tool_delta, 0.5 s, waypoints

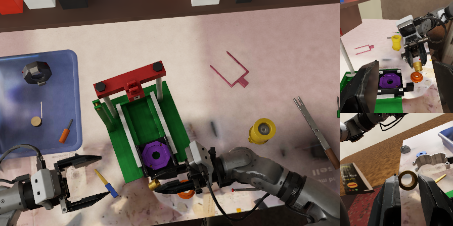R -22 777 74, -97 -2 -23, -22 39 89, 21. L -127 698 79, 95 11 29, 29 2 -96, 60. Camera 899, 0 96 27, 100 0 0

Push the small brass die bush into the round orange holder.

R465514532514438470479 L492508454527465491501
